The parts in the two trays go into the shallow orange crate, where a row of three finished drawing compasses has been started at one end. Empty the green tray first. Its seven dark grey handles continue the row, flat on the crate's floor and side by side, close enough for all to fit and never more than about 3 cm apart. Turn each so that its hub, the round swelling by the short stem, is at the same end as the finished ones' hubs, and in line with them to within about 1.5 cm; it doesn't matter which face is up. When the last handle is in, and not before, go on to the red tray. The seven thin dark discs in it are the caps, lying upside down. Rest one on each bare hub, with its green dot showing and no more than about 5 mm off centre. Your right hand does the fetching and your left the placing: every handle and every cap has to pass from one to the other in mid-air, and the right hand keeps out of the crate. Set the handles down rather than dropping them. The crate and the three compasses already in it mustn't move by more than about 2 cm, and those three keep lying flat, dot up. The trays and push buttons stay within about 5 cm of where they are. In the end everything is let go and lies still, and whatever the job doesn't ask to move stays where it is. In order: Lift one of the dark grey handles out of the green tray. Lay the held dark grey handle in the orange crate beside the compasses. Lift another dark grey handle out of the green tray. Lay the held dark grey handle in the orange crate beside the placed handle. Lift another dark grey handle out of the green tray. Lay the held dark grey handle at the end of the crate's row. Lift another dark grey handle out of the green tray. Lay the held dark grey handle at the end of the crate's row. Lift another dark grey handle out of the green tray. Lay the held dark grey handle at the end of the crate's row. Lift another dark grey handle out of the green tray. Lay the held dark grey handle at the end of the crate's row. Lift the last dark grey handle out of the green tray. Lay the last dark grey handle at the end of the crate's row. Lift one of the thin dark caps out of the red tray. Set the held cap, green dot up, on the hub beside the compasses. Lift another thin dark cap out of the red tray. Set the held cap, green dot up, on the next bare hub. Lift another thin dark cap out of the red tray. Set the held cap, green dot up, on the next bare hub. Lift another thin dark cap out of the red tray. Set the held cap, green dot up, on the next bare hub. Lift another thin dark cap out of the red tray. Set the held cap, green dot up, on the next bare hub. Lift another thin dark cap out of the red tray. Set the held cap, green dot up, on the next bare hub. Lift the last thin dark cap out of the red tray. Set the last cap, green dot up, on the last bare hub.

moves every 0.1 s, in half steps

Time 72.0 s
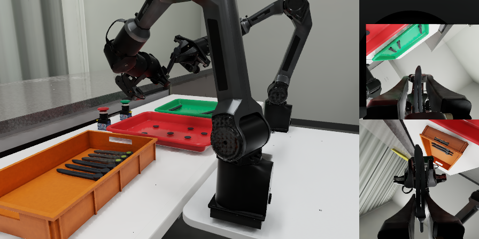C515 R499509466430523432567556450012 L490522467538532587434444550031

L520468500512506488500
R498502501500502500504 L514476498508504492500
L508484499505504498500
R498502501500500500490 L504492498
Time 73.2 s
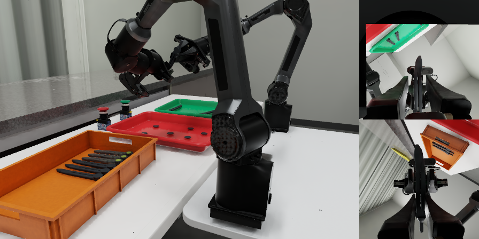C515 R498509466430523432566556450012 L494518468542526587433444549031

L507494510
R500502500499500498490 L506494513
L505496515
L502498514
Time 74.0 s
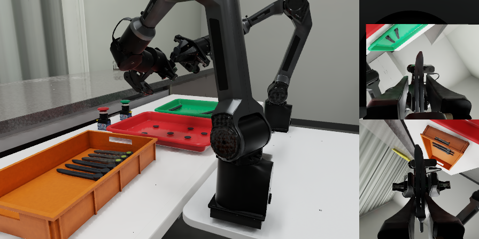C515 R498509466430522432566555450012 L496517470543526586434444550031

L493500505
L493500505
R502502499500500500504 L493502505498496501476
R500502500 L495502504498496501476
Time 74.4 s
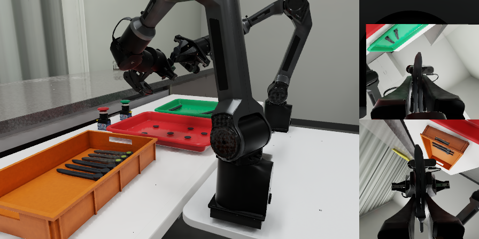C515 R499509466430523432566555450012 L496517470542526587433444549016

R500500500500500500490 L496500502500498500488
hold
R500500500500500500504
hold
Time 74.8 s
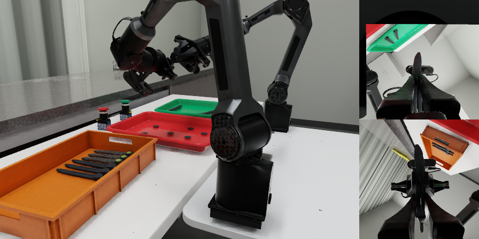C515 R499509466430523432566556450012 L496517470542527587433444549012

R500500500500500500490
hold
R500500500500500500504
hold
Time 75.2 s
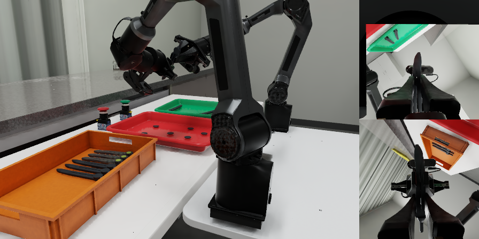C515 R499509466430523432566556450012 L496517470542527587433444549012

R500500500500500500517
R500500500500500500516
R500500500500500500510
L504500498
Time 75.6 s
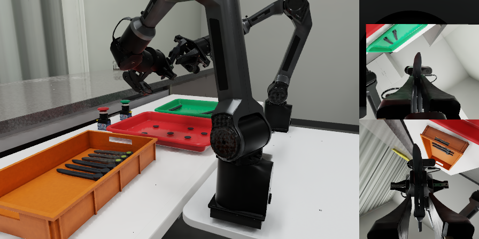C515 R499509466430523432566556450027 L495517471541526587432444548012

L504502498
L504502498
R507504510503502497500 L497504488496502506490
R511510521506506493500 L489508479494502511490
R521520537510510487500 L477516462487504521490
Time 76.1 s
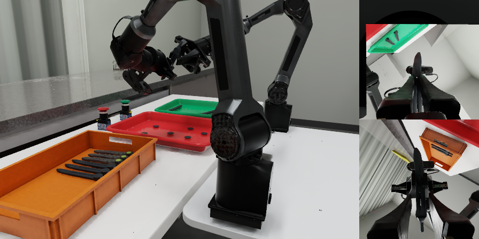C515 R499510467430525433567554450027 L495517469541529586435443550012

R528526549515512485500 L467524449484506529490
R528536558517514479500 L458532435480506533490
R527542562519516474500 L456538430477506536490
R519534548515514478500 L468530446483506527490
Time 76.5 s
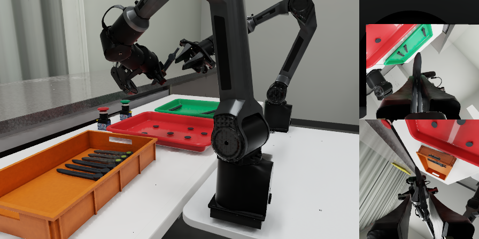C515 R504516475430538440570551450027 L489521460538544582447438558012

R512536547515514478500 L467532445482506528490
R505538552516514476500 L462536438481506530490
R499530548513514481500 L467532449483506527490
R495532553516516478500 L460536443482506530490
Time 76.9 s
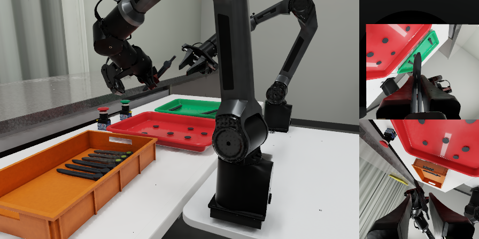C515 R507521480433550445574545450027 L484525451534555576459436565012

R491542559517516475500 L455538437480506533490
R489538555516516478500 L463534446482504528490
R492542562518518477500 L457534442481504530490
R497544569520520476500 L452538436480504533490
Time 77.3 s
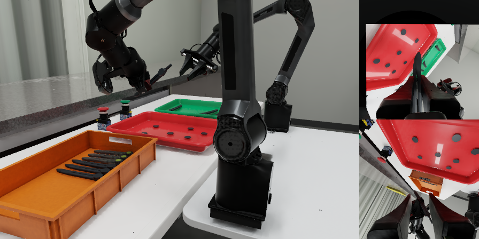C515 R508526485439562450578536450027 L480528442529566569471437572012

R495536563518518481500 L456534445482502528490
R499538568520518480500 L449538439479502531490
R504538573523520479500 L444540433476502535490
R503534566521518482500 L448538442479502531490
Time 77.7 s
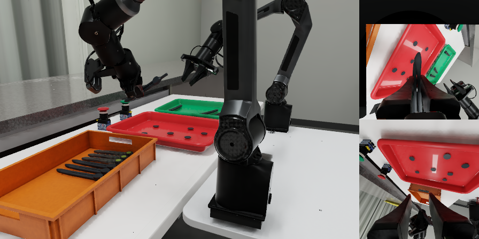C515 R510532491446572457580529448027 L475532433522576562484440579012

R505534572522518480500 L443538435480502533490
R510534577523518477500 L437540431477502538490
R506528569522516481500 L443538440480500533490
R513528569522514480500 L442540434478500534490
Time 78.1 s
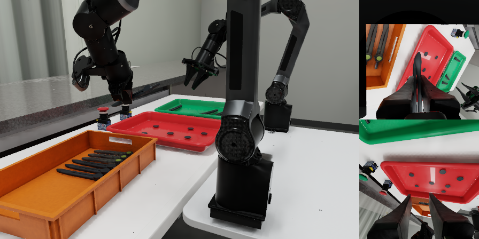C515 R512537498453581465580523445027 L469534425512583555495445583012

R516530572523516477500 L439544426475502537490
R513526564520514480500 L443540435477502532490
R516526567523514479500 L439540431476502535490
R521528572524514476500 L432540425473504538490
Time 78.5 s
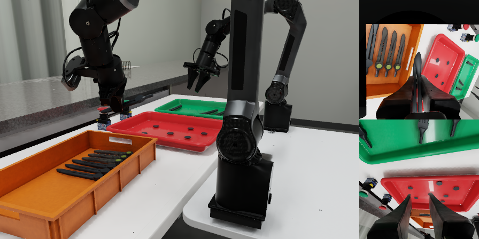C515 R516541504463589472580515442027 L465537416503588547505453588012

R516522565522512481500 L438536433476502535490
R519524568524512481500 L434534429475504537490
R524526570527512477500 L429534422474504540490
R519522564524512481500 L435530430477504536490
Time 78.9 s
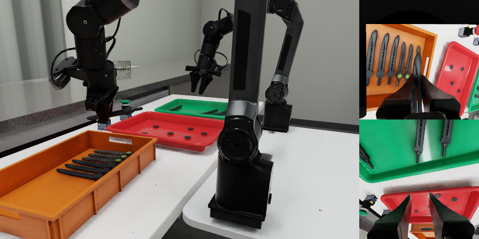C515 R520544510475595480578508439027 L458541407491592539515462592012

R522526565526512480500 L430532426473504538490
R525530568527512477500 L424534422470506541490
R520526561525508482500 L431530432473506538490
R521530558527508482500 L434534433472508536490
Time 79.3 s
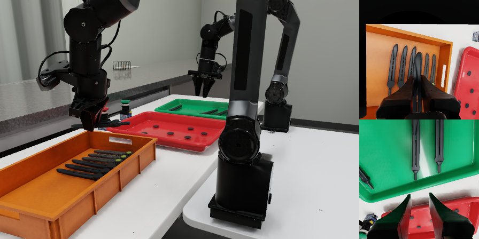C515 R525549515486598487575502434027 L452544399481593531522474594012

R520530555527506482500 L435536437472508536490
R520532555527506482500 L435538437472508536490
R515526548523502488500 L443532449476506530490
R512524543522500490500 L448534457479506527490
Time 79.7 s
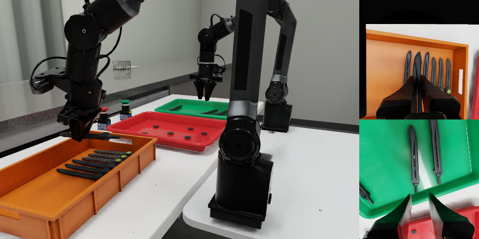C515 R528552519494600493572499430027 L448548393472593524527484595012

R511524539520500491500 L453534462480508524490
R511524539520498491500 L454536465481508521490
R506522539519498494500 L458532468481508521490
R505520537518496496500 L459528470483506521490
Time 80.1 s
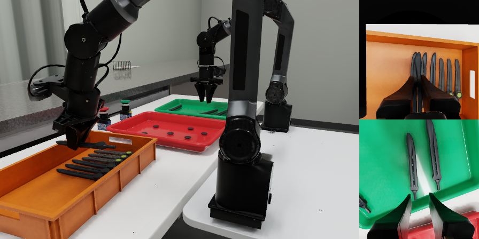C515 R529555520500600495570497429027 L447552391470593520530489595012

R505520537518496496500 L459526470483506521490
R505518537518496496500 L459524470483508521490
R505518537520496496500 L459524472483508521490
R505514535519496498500 L460518474485508520490
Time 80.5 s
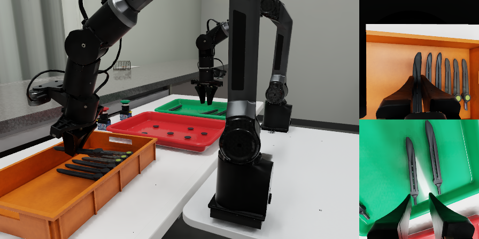C515 R530557521502600497569496428027 L446555389468593518531493595012

R501510532517496499500 L464514477488506518490
R500508530515494500500 L465508480488506518490
R500506530516494502500 L466508482490506517490
R498506531516492502500 L466508482490504517490
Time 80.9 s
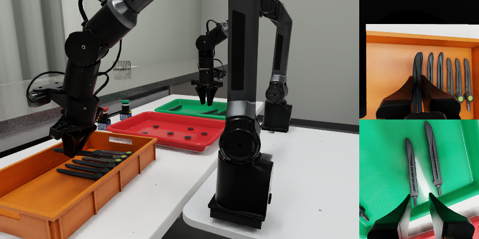C515 R530558522503600498569496428027 L445555389468593517532494595012

R498506531516492502500 L465508480490504517490
R500502526513494501500 L469504485491504515490
R501502517509496500500 L474500492495502513490
R502502510 L481496495498502510490
